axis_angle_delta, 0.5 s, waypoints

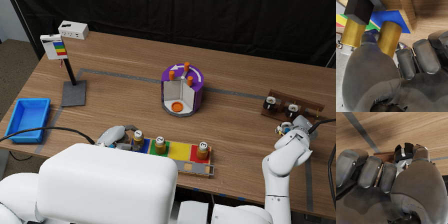R 526 -423 106, 36 23 -90, -52 85 1, 40, tips -23 -131 245, -20 -184 246, -3 -139 141, 17 -141 135, 35 -148 125. L 416 111 51, 26 -62 -74, 92 39 0, 36, tips -61 143 224, -62 192 226, -30 149 127, -9 151 124, 10 157 116. Camera -168 -104 1093, 58 10 -81, 17 -98 0

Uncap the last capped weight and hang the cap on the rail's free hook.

right position: 3.2 -10.3 -1.0; rotation: 0.00 0.02 -1.00 13.3; gripper: 0.0; thumb: 0.0 0.0 0.0
left position: 0.0 0.0 0.0; gripper: 0.0; thumb: 0.0 -0.1 0.0; ring: 0.0 0.0 0.0
